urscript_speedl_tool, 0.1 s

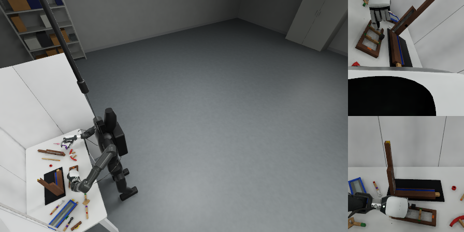R -1160 1528 1025, -3 27 -96, -68 -71 -18, 45, tips -61 119 175, -55 187 167, -41 122 106, -58 127 97, -85 124 93. L -1014 1662 729, -61 79 -12, -26 -6 96, 19, tips -6 132 184, -6 172 179, 5 124 115, 24 130 113, 45 130 116. Camera 1692, 0 72 70, 100 0 0

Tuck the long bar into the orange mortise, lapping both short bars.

speedl(in_tool([0.000, 0.000, 0.000, 0.00, 0.00, 0.00]), a=5) # right
rq_move(121) # right
set_thumb([0.000, 0.000, 0.000]) # right
set_index([0.000, 0.000, 0.000]) # right
set_middle([0.000, 0.000, 0.000]) # right
set_ring([0.000, 0.000, 0.000]) # right
set_little([0.000, 0.000, 0.000]) # right
speedl(in_tool([-0.001, -0.010, 0.000, 0.00, -0.03, 0.00]), a=5) # left
rq_move(185) # left
set_thumb([0.000, 0.000, 0.000]) # left
set_index([0.000, 0.000, 0.000]) # left
set_middle([0.000, 0.000, 0.000]) # left
set_ring([0.000, 0.000, 0.000]) # left
set_little([0.000, 0.000, 0.000]) # left
